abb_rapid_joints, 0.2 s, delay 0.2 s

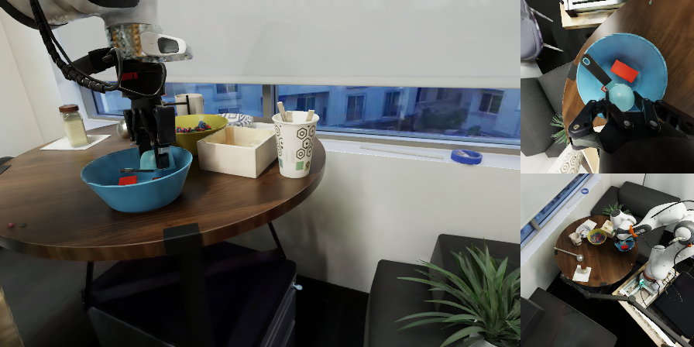R joints 40 -22 -36 -151 -26 123 22, 372 -10 56, -12 -16 -98, -1 99 -16, 58. Camera 152 -488 253, 65 63 -42, 69 -73 -3
MoveAbsJ [39.6,-21.6,-36.4,-150.8,-26.1,123.4,21.9], vmax, fine, tool0;
g_MoveTo 57.8;

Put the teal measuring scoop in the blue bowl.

MoveAbsJ [39.2,-21.2,-36.9,-151.8,-26.6,124.8,22.3], vmax, fine, tool0;
g_MoveTo 68.3;
